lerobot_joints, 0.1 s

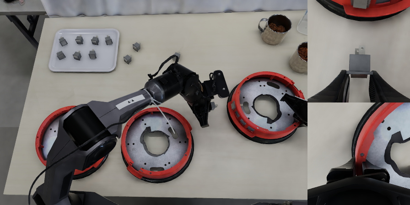R joints -16 103 -53 0 45 23, 281 -376 57, -3 -1 -100, 62 78 -3, 9. L joints -47 124 -93 -15 47 41, 309 -90 89, 8 -36 -93, -98 -20 -1, 24. Camera 0 1 853, 38 8 -92, 6 -100 -7
{"right_j1.pos": -15.9, "right_j2.pos": 103.2, "right_j3.pos": -52.8, "right_j4.pos": 0.2, "right_j5.pos": 45.4, "right_j6.pos": 22.9, "right_grip.pos": 9, "left_j1.pos": -46.7, "left_j2.pos": 123.7, "left_j3.pos": -93.3, "left_j4.pos": -15.5, "left_j5.pos": 47.5, "left_j6.pos": 41.2, "left_grip.pos": 24}

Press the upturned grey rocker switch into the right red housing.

{"right_j1.pos": -15.7, "right_j2.pos": 104.2, "right_j3.pos": -52.7, "right_j4.pos": 0.6, "right_j5.pos": 44.4, "right_j6.pos": 24.1, "right_grip.pos": 0, "left_j1.pos": -50.9, "left_j2.pos": 124.2, "left_j3.pos": -95.1, "left_j4.pos": -13.7, "left_j5.pos": 45.1, "left_j6.pos": 34.3, "left_grip.pos": 17}
